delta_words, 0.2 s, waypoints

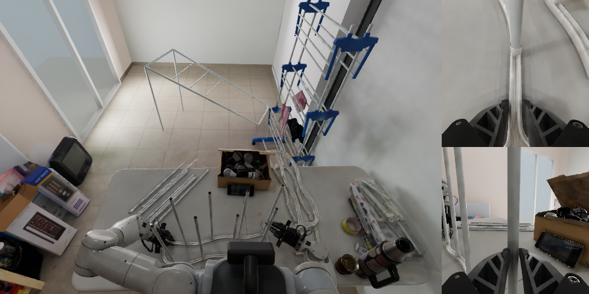R 251 1056 434, -83 0 56, 56 0 83, 12. L -254 1183 382, 53 85 -3, -6 0 -100, 14. Camera 1196, 1 74 68, 100 -1 0

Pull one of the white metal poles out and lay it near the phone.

R left 1 up 3 tipaway 0 close 12 L right 0 tipaway 0 close 14
